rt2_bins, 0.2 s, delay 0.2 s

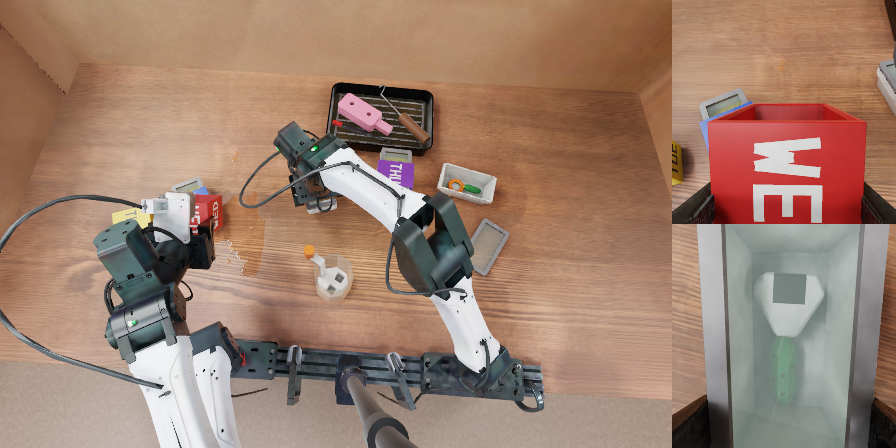R 370 89 62, 24 2 -97, 28 -96 5, 70. L 220 294 217, 82 0 -58, 0 -100 0, 55. Camera -19 39 858, 37 1 -93, 6 -100 1

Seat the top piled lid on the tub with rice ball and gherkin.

0 127 128 128 128 128 128 73 128 128 128 128 128 128 217
